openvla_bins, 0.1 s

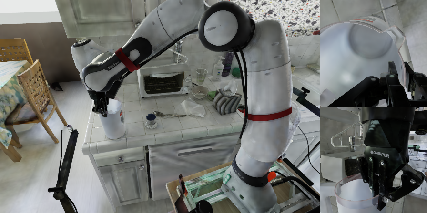R -266 34 806, 2 74 67, -12 67 -73, 10. Camera 925, 0 -78 -63

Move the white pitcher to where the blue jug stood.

128 128 128 129 128 128 126
